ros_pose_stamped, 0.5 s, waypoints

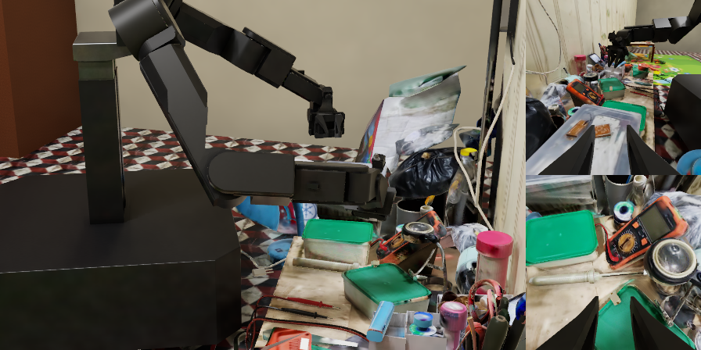R 606 -251 190, 35 60 -72, 87 -50 0, 30. L 607 202 247, 0 -100 -4, -100 0 0, 31. Base. Camera 143 -1822 873, 12 93 -34, 99 -13 0
right_pose: {position: {x: 0.6064, y: -0.2515, z: 0.1903}, orientation: {x: -0.803, y: -0.466, z: -0.323, w: 0.185}}
right_gripper: {position: 0.0304}
left_pose: {position: {x: 0.6068, y: 0.2021, z: 0.2468}, orientation: {x: 0.510, y: -0.508, z: 0.492, w: 0.490}}
left_gripper: {position: 0.0308}
base: {forward: 0.0000, left: 0.0000, turn_left: 0.000}

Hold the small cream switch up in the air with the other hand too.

right_pose: {position: {x: 0.6064, y: -0.2524, z: 0.1812}, orientation: {x: -0.805, y: -0.467, z: -0.319, w: 0.182}}
right_gripper: {position: 0.0320}
left_pose: {position: {x: 0.6044, y: 0.2003, z: 0.2371}, orientation: {x: 0.509, y: -0.508, z: 0.489, w: 0.493}}
left_gripper: {position: 0.0317}
